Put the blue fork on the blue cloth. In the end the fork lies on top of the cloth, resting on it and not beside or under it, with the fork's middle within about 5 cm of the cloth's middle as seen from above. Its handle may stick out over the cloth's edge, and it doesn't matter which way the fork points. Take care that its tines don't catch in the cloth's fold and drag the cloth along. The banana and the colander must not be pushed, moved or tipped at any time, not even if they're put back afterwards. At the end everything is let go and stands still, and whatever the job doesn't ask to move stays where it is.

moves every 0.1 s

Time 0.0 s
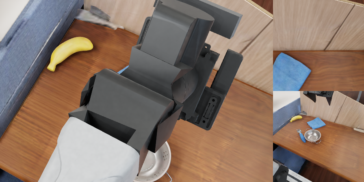C561 R519640329535568564588500452074

R491506498496493502495
R482513495492485504500
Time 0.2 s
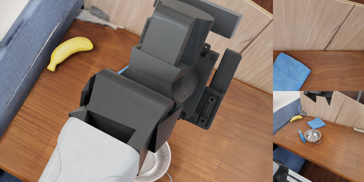C561 R518640329535568564588499453069

R472522493486477505495
R464531491481471507500
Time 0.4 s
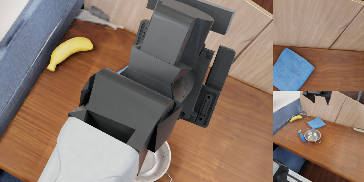C561 R516641328529570565592498461066

R459540491477468507493
R456548491474467507500
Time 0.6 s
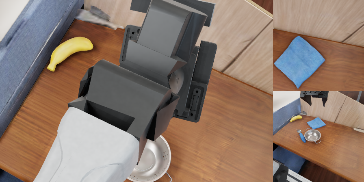C561 R511645329519576562597496475061

R457551489473467506493
R459551488474467504500
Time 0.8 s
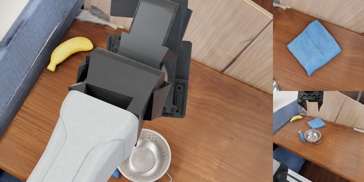C561 R505651329509583556599495491057

R462551487475468502500
R464552487475468501500
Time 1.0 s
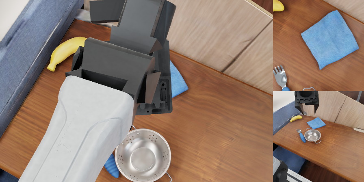C561 R500656330502587549600494507055

R467555485475470500500
R470557482474472499500
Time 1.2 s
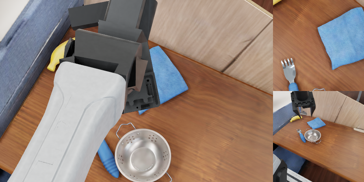C561 R496662331496591541597494522055

R476551480477477499500
R481544478479482499500
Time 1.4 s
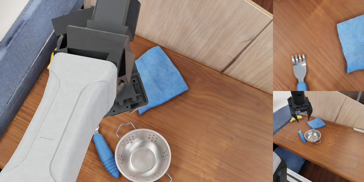C561 R492667331492594534594495533055

R488535478482488499500
R492529479484492499500
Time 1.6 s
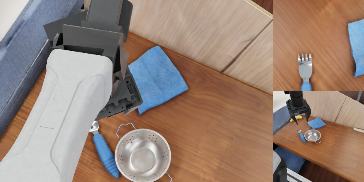C561 R490670331491595531592496538055

R494525479486495499500
R496522478487496499500
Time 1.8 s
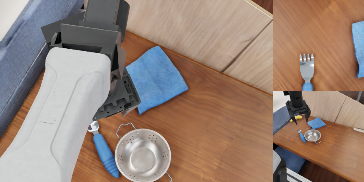C561 R490671331491595529592496540055

R497520478488497500500
R498520478488498500500
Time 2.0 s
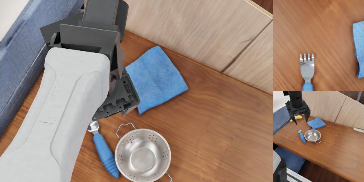C561 R489671331491595529591496541055

R498519479488498500500
R497519479488498500500
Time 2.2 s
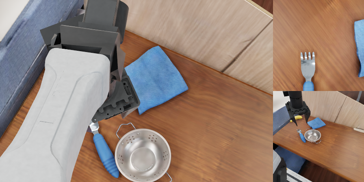C561 R489671330491596528591496541055

R498517481489498500500
R498511487493499500500
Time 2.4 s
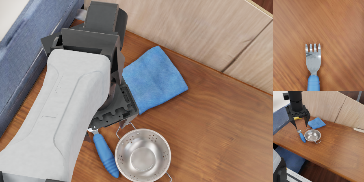C561 R489675326491597520591500542055

R499504494497499500500
hold
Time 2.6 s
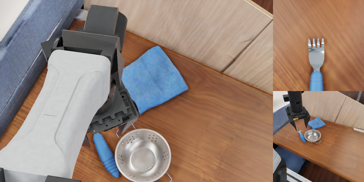C561 R489676325490598518591501542055

R500499502
R500499502
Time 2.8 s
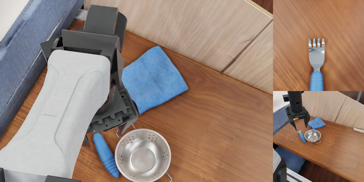C561 R489676325490598518590501543055

R500499502
R500499502
R500499502
R500499502
R500499502
R500499502
R500499502
R500499502
hold
R500499502
hold
R500499502
hold
R494495512501502500500
R488492522
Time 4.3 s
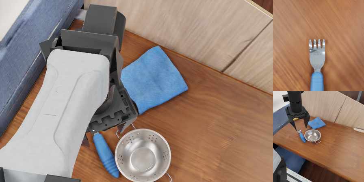C561 R488676326490598518590501543055

R483500535502503500500
R481510540503503500500
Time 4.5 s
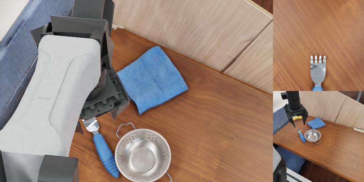C561 R486675331490598519589500545055

R486522530502504500500
R491527524503504500500
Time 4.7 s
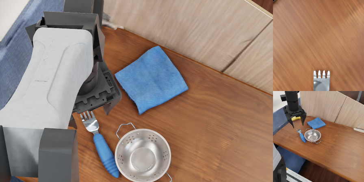C561 R482680336490598518589501545055

R497524517503504500500
R499524512503504500500
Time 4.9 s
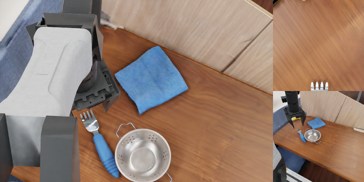C561 R482682338490597520589500545055

R500525505501503500500
R499526500
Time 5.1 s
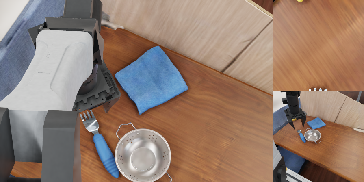C561 R482686339490597520589500545055

R500522500
R500519500
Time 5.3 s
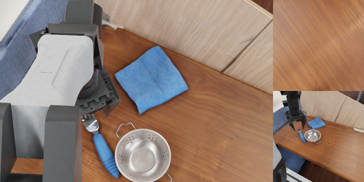C561 R481688338490598519589500545055

R500516501
R500516500500503500500
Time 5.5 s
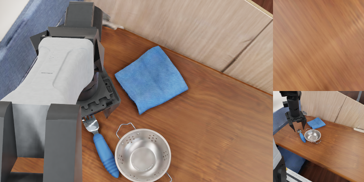C561 R481690338490597520589500545055

R500515499499503500500
R500514498498503500500
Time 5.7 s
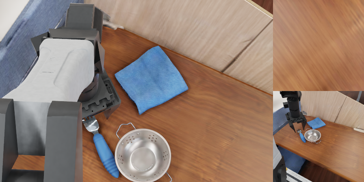C561 R481691339490597520589500545055

R500511497498503500500
R500509497499503500500
